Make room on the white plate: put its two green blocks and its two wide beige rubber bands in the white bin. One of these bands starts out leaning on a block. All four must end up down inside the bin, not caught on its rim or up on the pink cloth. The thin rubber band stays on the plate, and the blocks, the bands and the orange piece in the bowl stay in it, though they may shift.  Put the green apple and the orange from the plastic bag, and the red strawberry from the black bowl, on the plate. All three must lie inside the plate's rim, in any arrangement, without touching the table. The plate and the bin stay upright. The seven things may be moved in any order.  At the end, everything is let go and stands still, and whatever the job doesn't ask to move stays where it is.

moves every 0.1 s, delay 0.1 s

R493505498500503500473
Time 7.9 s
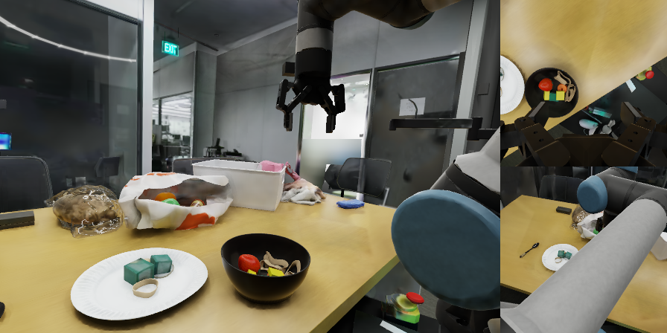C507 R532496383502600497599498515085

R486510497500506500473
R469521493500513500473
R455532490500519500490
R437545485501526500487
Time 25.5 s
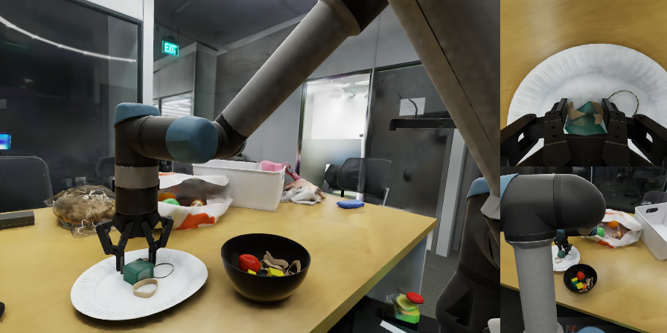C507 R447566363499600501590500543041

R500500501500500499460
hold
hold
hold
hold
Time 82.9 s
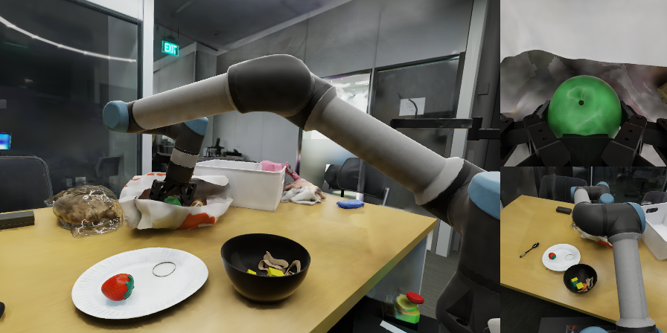C507 R439560431472596508564513576073

R522425492
R527411488
R523421464500499500490
R518435440500497500490
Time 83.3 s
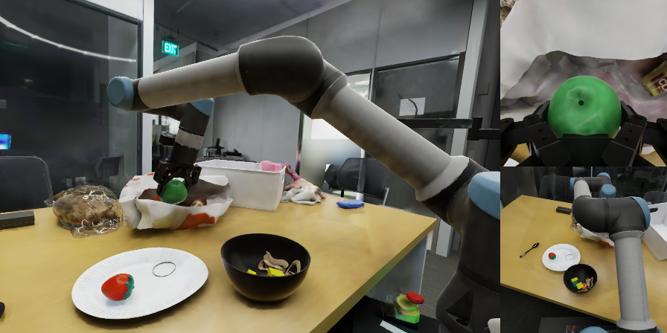C507 R444544429472596508564513576073

R509460417500496500490
R502480400500495500490
R497495391500495500490
R494503387500495500490
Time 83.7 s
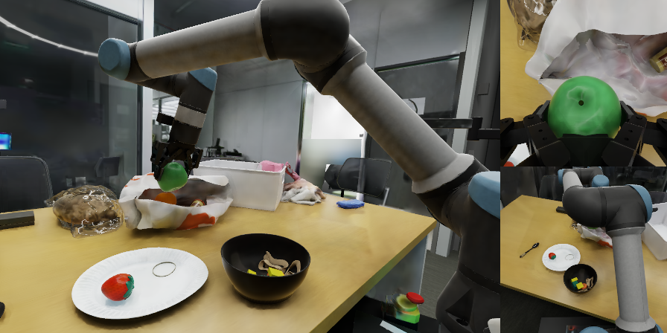C507 R446532408472596506561513578073

R493508385500495500490
R492511384500495500490
R493527391500495500490
R493542398500495500490
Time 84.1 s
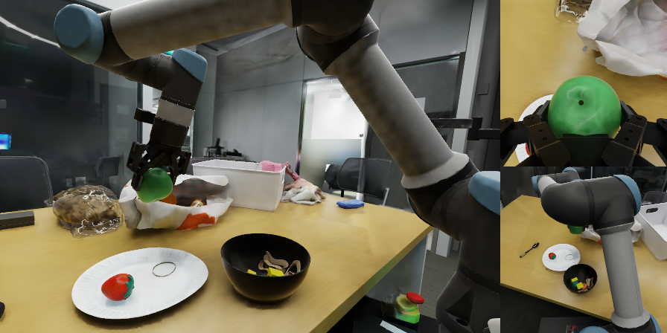C507 R444534381472596505558513580073

R495560422500497500490
R496573444
R498570466
R499565482
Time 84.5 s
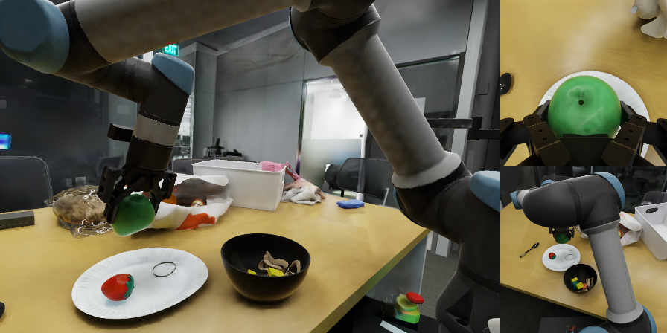C507 R443545364471596505556513582073

R500553491
R500543496
R500530498500500500514
R500520499500500500512
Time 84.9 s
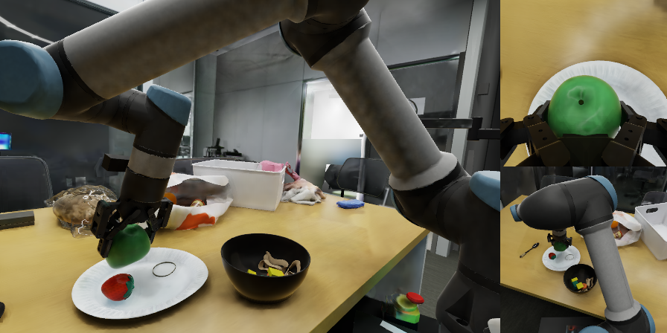C507 R443559361471596504556513582073

R500513500500500500512
R500509500500500500512
R500506500500500500511
R500505500
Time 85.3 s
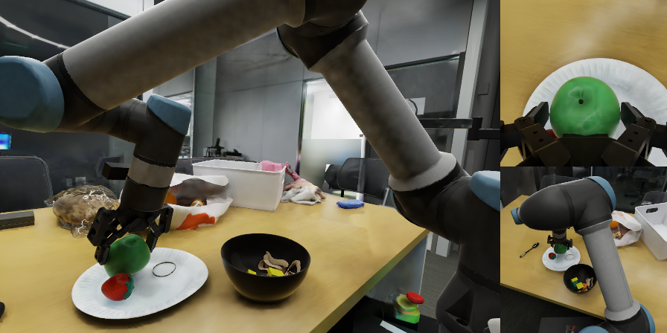C507 R443561361471596504556513582085

R500503500
hold
hold
hold
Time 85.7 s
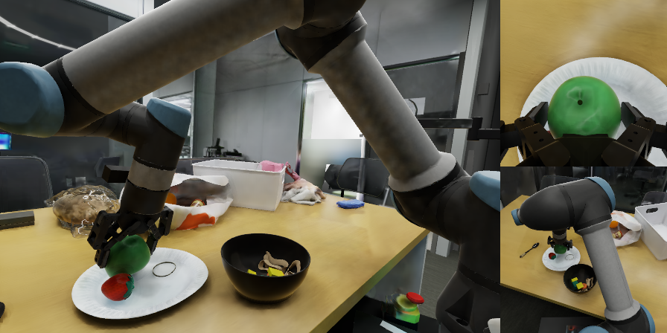C507 R443562361471596504556513582085

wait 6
R502490500
R505482499
R508462499
R511444498
R511430510502500501500
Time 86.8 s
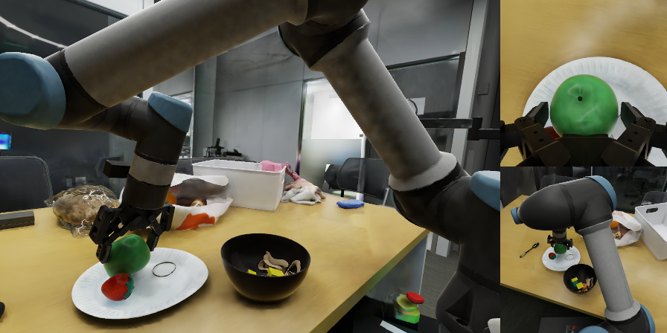C507 R445557360471596504556513582085

R510420523503500503500
R510435550509502510500
R511452575514504517500
R512473595518505522500
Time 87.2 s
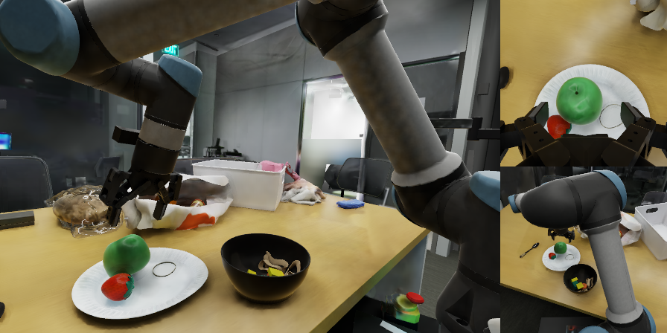C507 R447541367467594509556512582085

R514488607521506525500
R515497613522507525500
R516502616522507525500
R516504617522507525500
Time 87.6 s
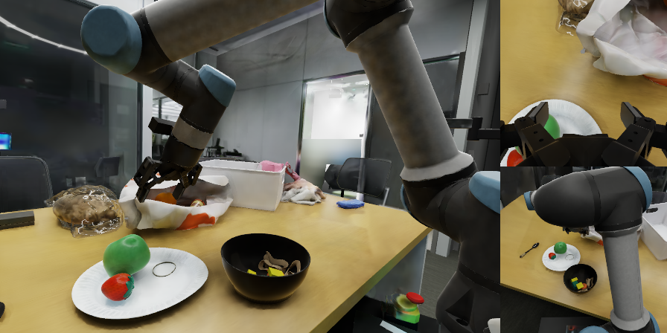C507 R449538389452585523557510581085

R517505618522507525500
R517505618522507525500
R517505618522507525500
R509509616521507524500
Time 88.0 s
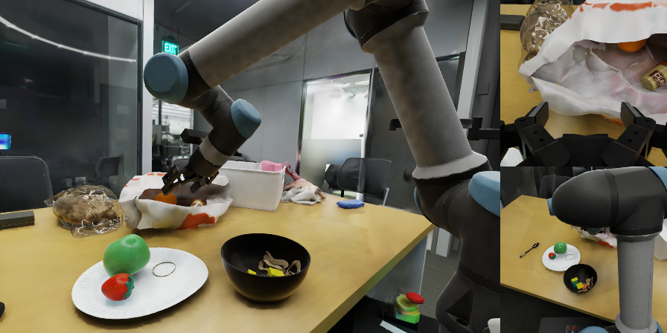C507 R453540420436565542560508579085

R501514614519506522500
R484522597514505516500
R470528582509503510500
R466527561506502506500
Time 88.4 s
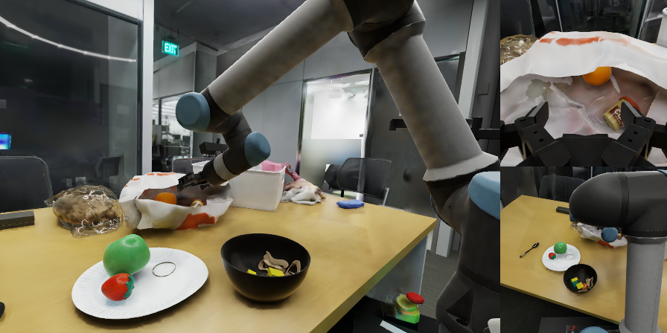C507 R452543443430548552563507578085

R467524545503501503500
R476517529
R485511517
R491506510
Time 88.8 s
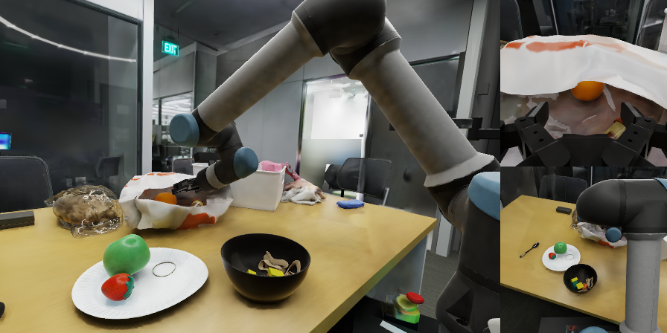C507 R445549455429544555563506577085

R496503506
R498502504
R499501503
R500501502
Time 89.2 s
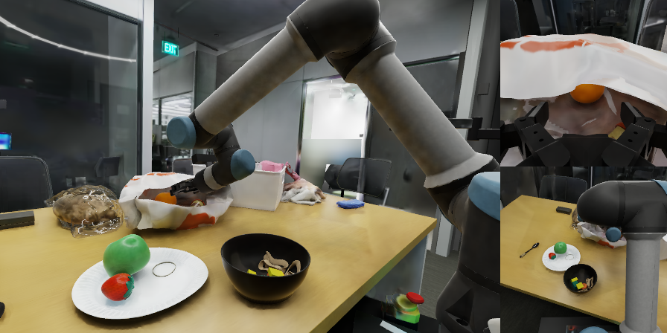C507 R443550456429544555563506577085

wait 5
R496504505
R491508510
R482513517
R474516522
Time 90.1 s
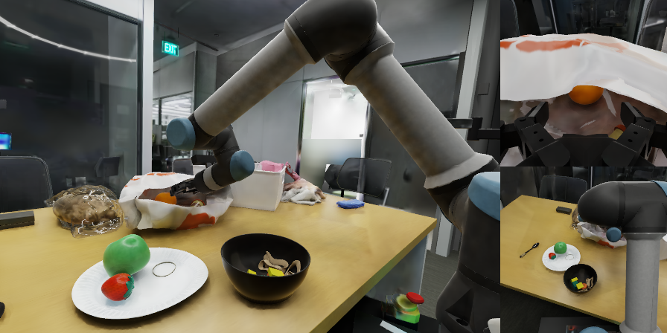C507 R442551458429543555563506577085

R468519526
R465521528
R463522529501499499500
R462523529502499498500
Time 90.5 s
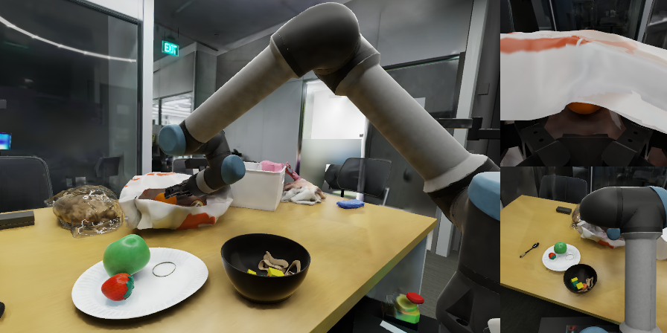C507 R435555463429543555563506577085

R465522527503498497500
R467520525504498497500
R472517521504498497500
R476514518503498497500
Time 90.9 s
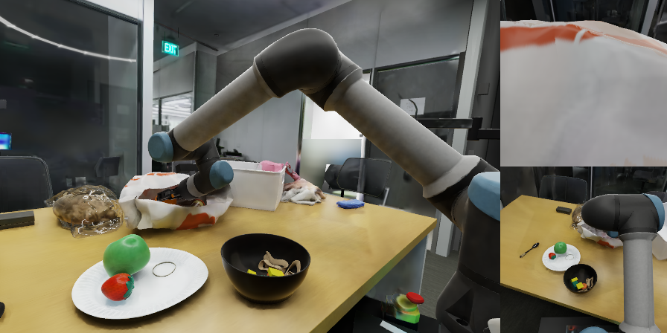C507 R426560471429543555562503578085

R484510513502498498500
R490507508
R495504504501499499460
R498502502500500499460
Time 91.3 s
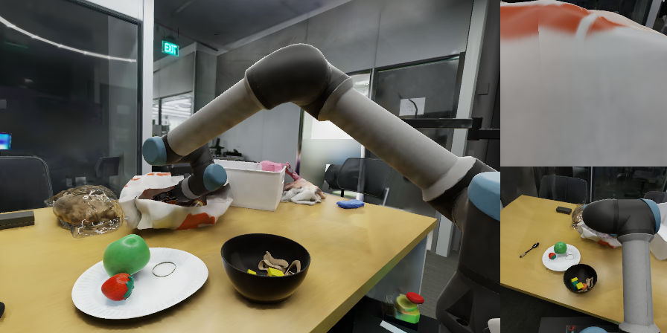C507 R422562474428543555561501579085

R499501501500500499460
hold
R501500499500500500460
R502499499500500500460
